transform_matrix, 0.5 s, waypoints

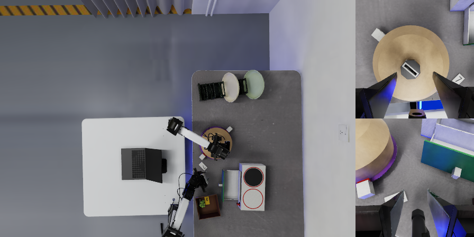R 220 -54 86, 64 25 -73, 37 -93 0, 39. L 289 150 160, 24 -2 -97, -7 -100 0, 62. Camera 63 333 2005, -1 0 -100, 100 -2 -1
right matrix: 0.676 0.368 0.639 0.220 0.269 -0.930 0.250 -0.054 0.686 0.003 -0.727 0.086; gripper: 0.039
left matrix: 0.969 -0.069 0.237 0.289 -0.067 -0.998 -0.016 0.150 0.237 -0.001 -0.971 0.160; gripper: 0.062

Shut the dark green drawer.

right matrix: 0.740 0.063 0.670 0.284 0.051 -0.998 0.037 -0.115 0.671 0.007 -0.742 0.079; gripper: 0.038
left matrix: 0.971 -0.099 0.216 0.281 -0.099 -0.995 -0.011 0.142 0.216 -0.011 -0.976 0.165; gripper: 0.063
